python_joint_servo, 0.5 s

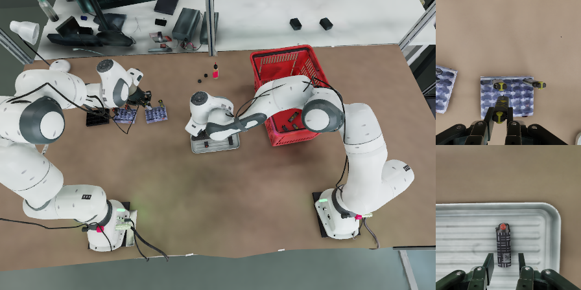R joints 27 55 39 -86 -39 127 -107, 375 72 35, -1 1 -100, -10 99 2, 36. L joints -2 13 -14 -134 -8 156 -18, 542 370 118, 14 -16 -98, 19 -96 19, 20. Camera -175 15 1166, 41 -1 -91, -5 -100 -1
right.servo_j([0.475, 0.954, 0.672, -1.499, -0.676, 2.213, -1.868])
right.gripper.move(0.036)
left.servo_j([-0.029, 0.227, -0.252, -2.338, -0.145, 2.726, -0.321])
left.gripper.move(0.020)

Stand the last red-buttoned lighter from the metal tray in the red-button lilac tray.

right.servo_j([0.476, 0.962, 0.670, -1.488, -0.690, 2.198, -1.864])
right.gripper.move(0.037)
left.servo_j([-0.017, 0.242, -0.254, -2.319, -0.107, 2.710, -0.347])
left.gripper.move(0.000)
